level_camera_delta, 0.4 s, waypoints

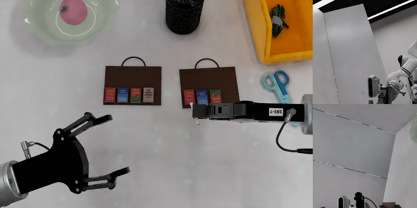R 64 543 205, -99 14 7, 15 95 27, 20. L -61 523 149, 93 -27 26, 33 26 -91, 61. Camera 785, 0 93 37, 100 0 0

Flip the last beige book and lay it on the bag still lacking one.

R523532525502507476495 L449502479500500500501
